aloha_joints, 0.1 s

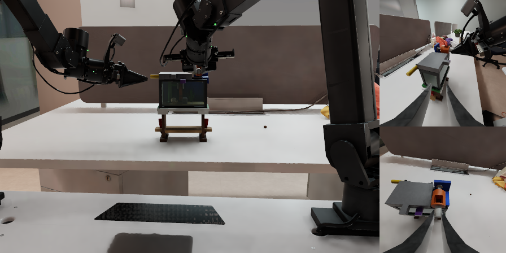R joints 43 101 78 -12 34 18, 429 -39 200, 86 4 -50, 8 -100 5, 13. L joints -4 100 57 22 59 22, 420 114 181, 38 -91 -18, -92 -38 -2, 29. Camera -474 -85 264, 97 8 -23, 8 -100 0
[-0.069, 1.746, 0.989, 0.391, 1.034, 0.384, 0.33, 0.743, 1.760, 1.363, -0.215, 0.589, 0.323, 0.15]

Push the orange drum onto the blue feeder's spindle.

[-0.069, 1.746, 0.989, 0.391, 1.034, 0.384, 0.34, 0.738, 1.768, 1.370, -0.211, 0.582, 0.317, 0.00]
